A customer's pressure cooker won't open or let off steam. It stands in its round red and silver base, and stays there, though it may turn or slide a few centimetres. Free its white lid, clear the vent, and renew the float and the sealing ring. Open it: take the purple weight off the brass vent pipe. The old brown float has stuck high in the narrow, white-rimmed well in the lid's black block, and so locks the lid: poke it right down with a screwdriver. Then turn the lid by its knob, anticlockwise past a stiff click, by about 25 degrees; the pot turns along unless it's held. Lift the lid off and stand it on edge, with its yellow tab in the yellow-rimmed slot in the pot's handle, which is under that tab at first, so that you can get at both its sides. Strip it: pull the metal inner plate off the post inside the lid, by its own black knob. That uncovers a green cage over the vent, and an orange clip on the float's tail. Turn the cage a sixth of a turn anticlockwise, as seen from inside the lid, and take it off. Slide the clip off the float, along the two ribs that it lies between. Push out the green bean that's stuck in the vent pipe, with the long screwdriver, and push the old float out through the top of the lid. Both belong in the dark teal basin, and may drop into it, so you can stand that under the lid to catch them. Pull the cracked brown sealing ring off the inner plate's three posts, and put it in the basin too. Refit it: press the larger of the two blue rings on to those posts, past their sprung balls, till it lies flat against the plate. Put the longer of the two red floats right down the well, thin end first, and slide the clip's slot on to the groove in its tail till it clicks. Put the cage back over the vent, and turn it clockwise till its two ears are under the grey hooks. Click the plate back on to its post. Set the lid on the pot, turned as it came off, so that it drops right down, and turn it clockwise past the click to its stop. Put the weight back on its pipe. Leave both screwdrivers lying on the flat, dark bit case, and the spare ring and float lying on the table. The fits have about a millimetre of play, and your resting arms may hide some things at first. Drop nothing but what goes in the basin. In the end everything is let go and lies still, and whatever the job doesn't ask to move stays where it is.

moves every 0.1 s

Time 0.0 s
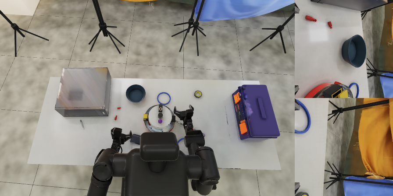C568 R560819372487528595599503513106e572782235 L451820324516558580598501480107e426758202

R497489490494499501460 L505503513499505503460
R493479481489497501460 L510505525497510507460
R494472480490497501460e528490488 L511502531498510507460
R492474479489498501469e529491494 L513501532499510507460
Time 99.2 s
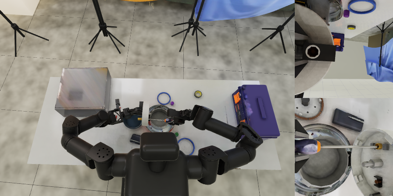C568 R533804333449586504506499600030e625739283 L484804353596504528502400508034e390742295

R492499500
R492499500
R493500500
R492500499
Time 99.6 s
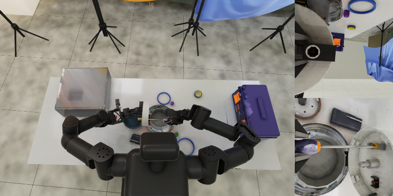C568 R530804334449586504506499600030e623740285 L484804353596504528502400508034e390742295

R492499499
R493499499
R492499500
R492499500
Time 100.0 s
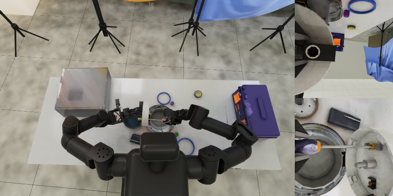C568 R527804334449586504506499600030e621742287 L484804353596504528502400508034e390742295

R492499500
R493500500
R493500500
R496500500
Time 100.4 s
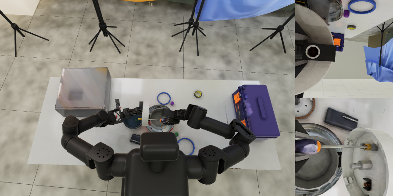C568 R524804334449586504506499600030e620744289 L484804353596504528502400508034e390742295

hold
hold
hold
hold
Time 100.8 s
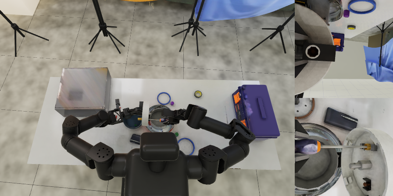C568 R524804334449586504506499600030e620743289 L484804353596504528502400508034e390742295

hold
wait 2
R512500499
R524501499
R532502499
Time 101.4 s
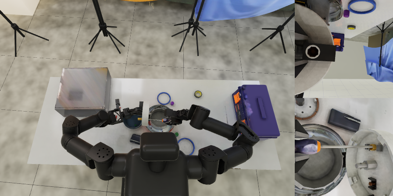C568 R530804333449586503506500600030e623740285 L484804353596504528502400508034e390742295

R532501500
R534496504
R535491508
R529491509
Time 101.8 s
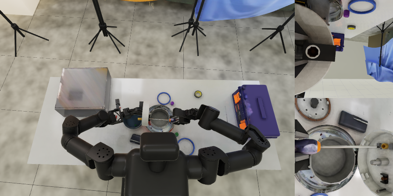C568 R542802334449586503506500600030e629733278 L484804353596504528502400508034e390742295

R518495520
R510496531
R506496531
R501497529
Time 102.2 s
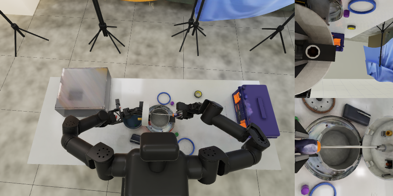C568 R547801344449586503506500600030e628733281 L484804353596504528502400508034e390742295

R498499527
R496500524
R497501518
R494503512
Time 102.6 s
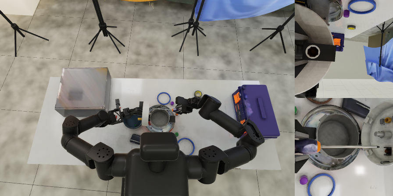C568 R546802353449586504506500600030e625736286 L484804353596504528502400508034e390742295

R492504507
R492504503
R494503503
R494503504
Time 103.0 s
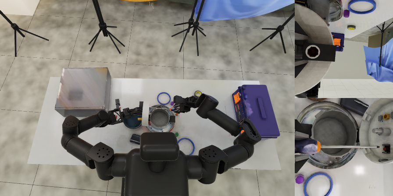C568 R543803354449586503506500600030e623738288 L484804353596504528502400508034e390742295

R494503504
R494503503
R496502502
R498501501
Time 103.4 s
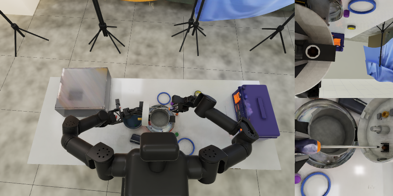C568 R541804355449586503506500600030e621739290 L484804353596504528502400508034e390742295

Re498505499
hold
hold
hold
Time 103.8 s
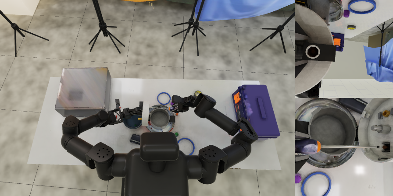C568 R541804355449586503506500600030e621740290 L484804353596504528502400508034e390742295

hold
hold
hold
R497500501
R494500501
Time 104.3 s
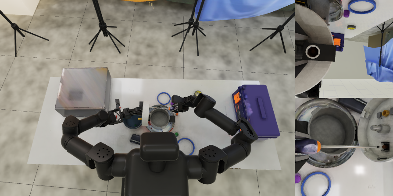C568 R540804356449586503506500600030e621741290 L484804353596504528502400508034e390742295

R493499501500499501490
R494499501
R494500501
R494501501
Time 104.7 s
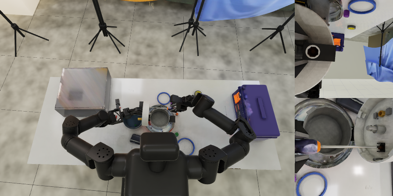C568 R538804356448585503505500600030e619742291 L484804353596504528502400508034e390742295

R494501500
R493501500
R494500500
R494500500
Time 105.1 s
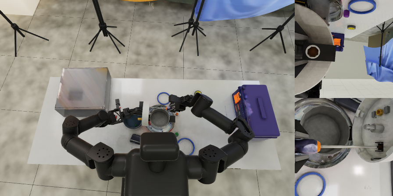C568 R536804356448586503506500600030e618743292 L484804353596504528502400508034e390742295

R494500500
R492500499
R492500499
R493500500
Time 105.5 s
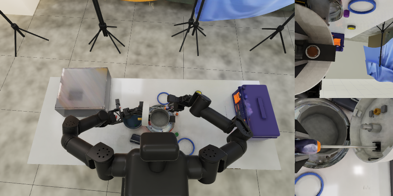C568 R533804356448586503506500600030e617743294 L484804353596504528502400508034e390742295

R493499500
R493500500
R492500500
R492500499
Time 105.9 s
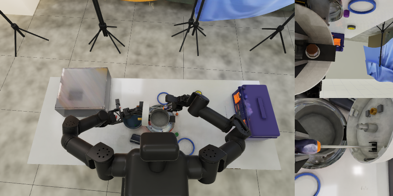C568 R530804356448585503506500600030e615744295 L484804353596504528502400508034e390742295

R492500500
R492500500
R495500500
R496500500
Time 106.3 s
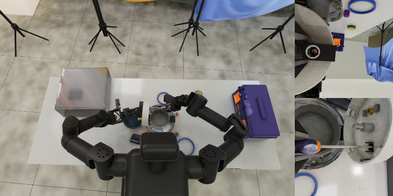C568 R528804357448585503506500600030e614745296 L484804353596504528502400508034e390742295

R494500500
R492500500
R495500500
hold
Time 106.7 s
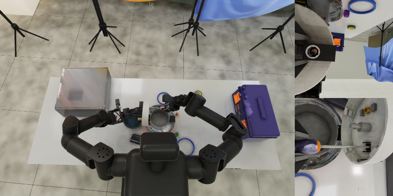C568 R526804357448586503506500600030e613746297 L484804353596504528502400508034e390742295

hold
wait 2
R513501500
R526502499
R537503499
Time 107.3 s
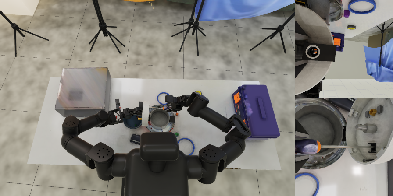C568 R532804356448585503505499600030e616744294 L484804353596504528502400508034e391742295

R538502499
R526501500
R525502497 L500500500500500499516
R530502492501500500490 L500500500500500499516
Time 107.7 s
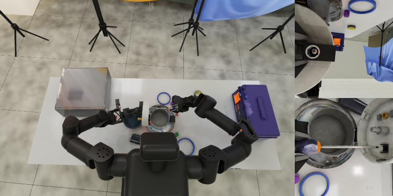C568 R543805355448585503505499600030e622740288 L484804353596504528501400508040e391742295

R535503492 L500500500500500500514
R525506482502500499490
R518509473503499499490
R516511467502499499490
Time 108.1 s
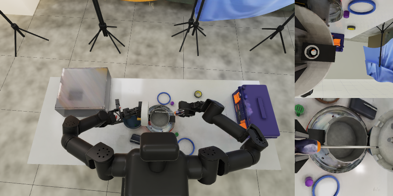C568 R552807347449586507504495600030e629734278 L484804353596504528502400509049e390742295

R514512467502499499490 L486498498
R511512465502499499490 L471499496
R510513464 L461501497501500502500
R507508477 L476500499
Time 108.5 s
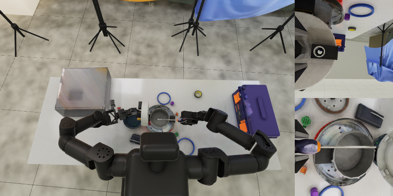C568 R556811335450586509503492600030e633727270 L474804352596504527502400508049e388739292

R501508476500501500490 L483501497503502505500
R495509470501502500490 L483503492505504508500
R495512465499502500490 L481503493505503508500
R490511469499503501490 L485502492506504508500
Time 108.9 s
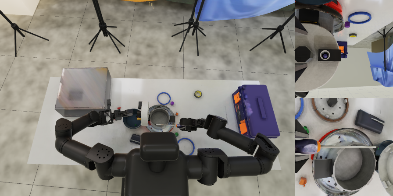C568 R554815325450585512507490599030e634725266 L467806348597513522513401501049e385736290

R484510469498504501490 L486503491507505510500
R481510468497504501490 L486502493507505510500
R478509470497504501490 L486502493506505509500
R475509471497505501490 L485502492506504509500
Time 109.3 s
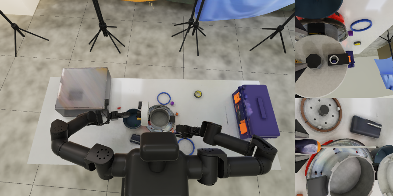C568 R546819315450585514514492599030e633728265 L461808345595525517527404490049e382732286

R473509472497505502490 L485503491507504510500
R471510474497504502490 L485503491507505510482
R470511477497504502490 L485502491507506510482
R471510480498503502490e488532497 L486502492507505509488
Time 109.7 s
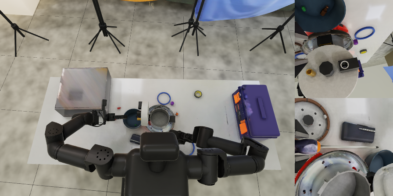C568 R534823306449585515521495598030e630738267 L455810341592537513539411477033e379728282

R471511484498502501490e484537498 L486502492507504510500
R467512488498503501490 L485503491507505511500
R469510492 L487502492506505509500
R470512495498501500490 L487502492506505509500
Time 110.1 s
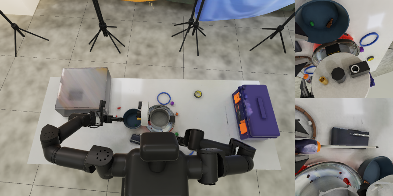C568 R522827302449585515524497597030e622752268 L449812337586549510550420466032e377725277

R468514498 L486503491507505510500
R466513501499501500490 L486502492507504509500
R467513503 L487502492506504509500
R467514505 L487502492506505509500
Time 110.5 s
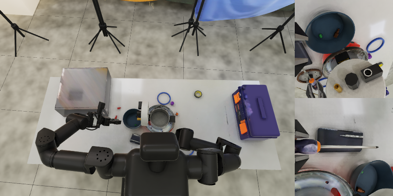C568 R509833304450585515525498597030e610765271 L443814333579560510558432455032e375722272

R467514505499500499490 L487502492507505509500
R480509503 L492500496504503506500
R479508504 L492500495504503506500
R474513506 L487502494506505509500
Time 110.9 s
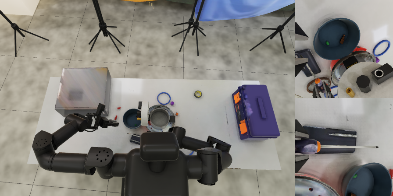C568 R498837306451586514526499597030e600772275 L438816330572568510562442446032e374720268

R470513504499500500490 L486502492506504509500
R482509502 L493500496504502505500
R488510503 L491501494505503506500
R489513503 L487503492506505509500
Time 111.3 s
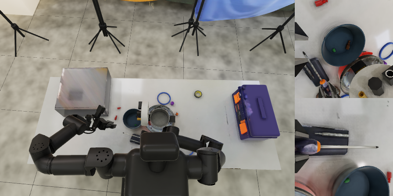C568 R491842307451586514526499597030e592775277 L433817328565575512564454439032e374718264

R488512501 L488503492505505508500
R493507500 L494501495503503505500
R498506500 L494501496503502504500
R500506500 L493502495503502505500
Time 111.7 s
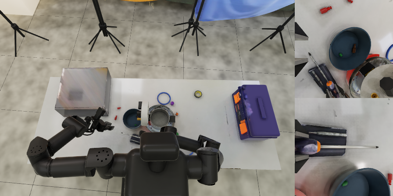C568 R488845308451586514526499597030e589777278 L430818326559580514565464433032e373716260

R500506499 L493502495503502504500
R500506499 L495501495503502504500
R500505499 L495501495502502504500
R500505499 L495501495502502503500
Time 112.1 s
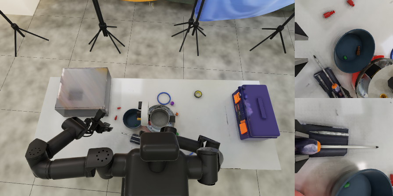C568 R488847308451586514526499597030e589777277 L427818324555582515565470430032e373715258

R500505499 L494501496502502504500
R500504499499500499514 L497501497e500494501
R500502499499500499508 Le500495503
R500500500500500500506
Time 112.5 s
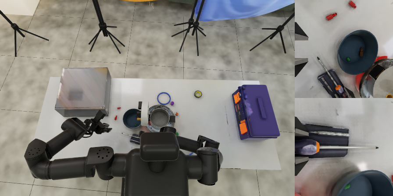C568 R488848308451586513526499597037e588777277 L426819323552584516565473428032e373714258

hold
hold
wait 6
R505488498500501501500 L514503497501501500494
R510477495501502503500 L528506493502502501494
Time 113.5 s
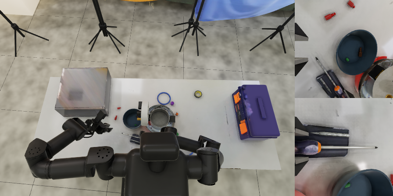C568 R489845307450586514527499596037e591776276 L429819323551584517565475428028e373714259

R512472495501502503500 L536507489501503501500
R521481490502504505513 L535507488500503502500
R528488489503506508513 L534507489500503502500
R536495483502507507508 L534506489500503501500
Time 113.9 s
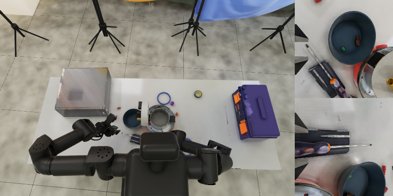C568 R496838304445581520532498595047e602772269 L441822320549585517563478426026e373717263

R523496488501505504500 L523504492
R523499487501504505500 L523505492500502501500
R527498488503506508500 L527507492501502502500
R538504483502507506500 L535506489501503501500
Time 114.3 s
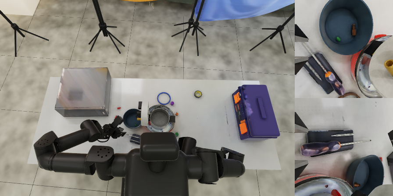C568 R508836299438573529541498591048e616762258 L453825317548586517562481424026e375722269

R524503487501504504500 L522504492
R525507488501504503500 L523505492500502501500
R528507488503506506500 L527507493500502502500
R537512482502507506500 L536507489500503501500
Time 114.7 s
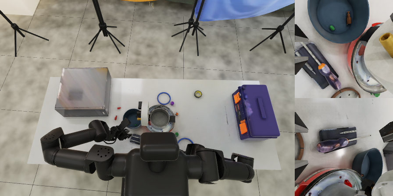C568 R517836296435567536547497588048e623753253 L462826315547587517561483422026e377727275

R524510485500504504500 L522505493
R524513486500504503500 L522505492500502501500
R526511488502506507500 L526507494501502502500e511524513
R535518482502506506500 L534507491500503501500e515528516
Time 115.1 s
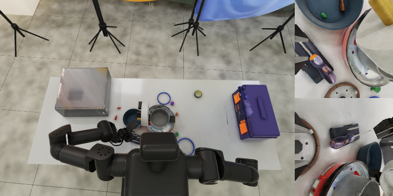C568 R527839291432559544554499584048e625749249 L472829312545588518559486420026e381735281

R524514485501504503500 L523504494
R511509491 L524505495501501501500
R501501498 L528508496501502503500
L535508492500503502500
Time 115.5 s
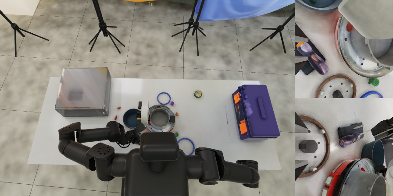C568 R533843287432557547557500582048e625748247 L485832309543589518558488419026e389745288

L534509495501503502500
L534509495501503503500
L534509495501503503500
L534510496502503503500e533528511
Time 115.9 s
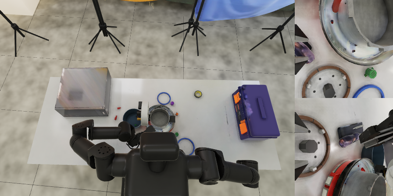C568 R533843287432557547557500582048e625748247 L499835307540590518555493417026e400755296

L533511497502504504500e535528509
L531510496501504503500
L520506499
L515506499500501503500
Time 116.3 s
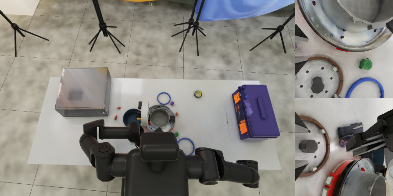C568 R533843287432557547557500582048e625748247 L510838306537591518552496414026e412763299

L514507499500502504500
L517505499501502502500
L511505501501501502500
L509505499
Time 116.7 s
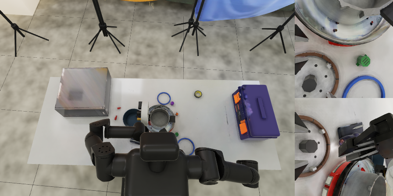C568 R533843287432557547557500582048e625748247 L516840306535592518550499413026e419766301

L507504499500502501500
L505504499
L505504499501501502500
L505503501
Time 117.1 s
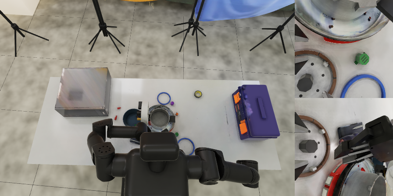C568 R533843287432557547557500582048e625748247 L518841306533592519549500413026e422767302

L506503499
L503503499500501501500
L500502499
hold
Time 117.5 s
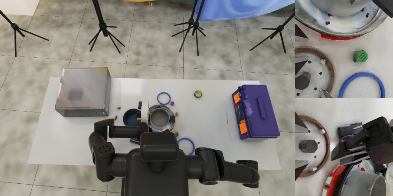C568 R533843287432557547557500582048e625749247 L520842305533593518548500412026e425768302

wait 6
R494506504500500500495 L500508500500500500495
R489510507500500500495 L500514500500501500495
R488509508 L500515499
R491507507 L501512498
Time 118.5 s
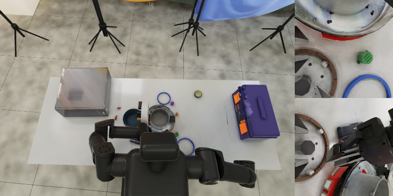C568 R530846289432557546557500582044e623752247 L519847306533593518547501412022e425768302

R494505506 L501508498
R495504505 L501506498
R495505505 L502506499
R495504505 L502507499
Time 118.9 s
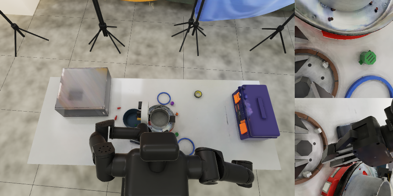C568 R528848290432557546557500582044e621754247 L519849306533593518547501412022e426769301

R495504506 L501506499
R495504505 L501506498
R496504505 L501505499
R498502504500500500460 L501503499500500500478
